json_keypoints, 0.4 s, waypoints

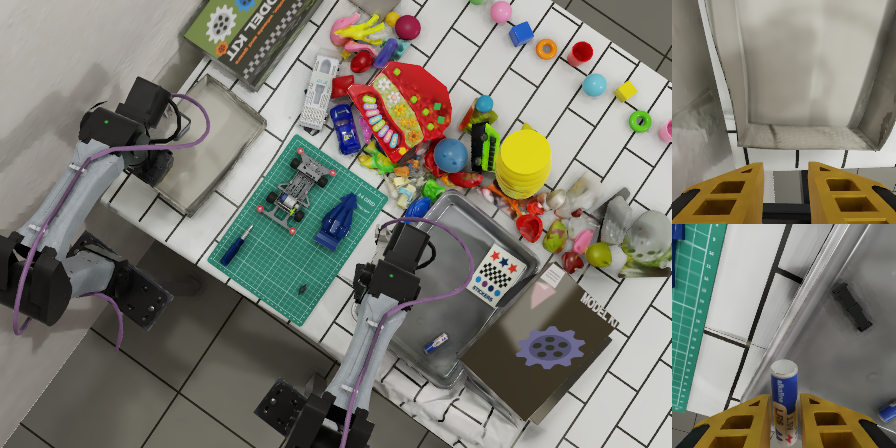R 281 -171 88, 0 1 -100, 45 -89 -1, 12. L 216 283 113, 0 1 -100, 2 -100 -1, 20. Camera 213 -105 1422, 8 5 -100, 60 -80 1
{"right": {"points": [281.4, -172.2, 207.8, 274.1, -157.0, 87.9, 288.5, -185.6, 87.6]}, "left": {"points": [216.0, 281.8, 233.4, 216.0, 262.6, 113.2, 215.1, 303.0, 113.5]}}

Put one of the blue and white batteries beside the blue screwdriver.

{"right": {"points": [215.9, -14.0, 197.5, 213.8, -3.1, 77.6, 216.7, -22.9, 77.4]}, "left": {"points": [216.0, 281.8, 233.4, 216.0, 262.8, 113.2, 215.1, 302.7, 113.5]}}
